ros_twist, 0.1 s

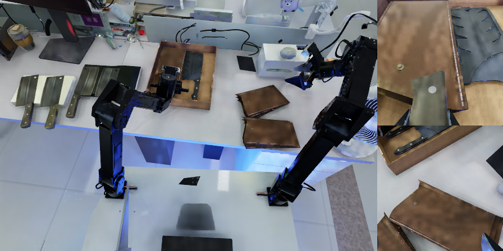R 394 -341 232, 36 68 -63, 80 -58 -16, 87. L 491 126 57, 88 -8 -46, -12 -99 -5, 30. Camera -193 24 847, 50 2 -87, 4 -100 0

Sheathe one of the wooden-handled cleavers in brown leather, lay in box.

right_twist: {linear: {x: 0.000, y: 0.000, z: 0.000}, angular: {x: 0.00, y: 0.00, z: 0.00}}
right_gripper: {position: 0.088}
left_twist: {linear: {x: -0.020, y: 0.002, z: -0.129}, angular: {x: 0.10, y: 0.48, z: 0.00}}
left_gripper: {position: 0.000}
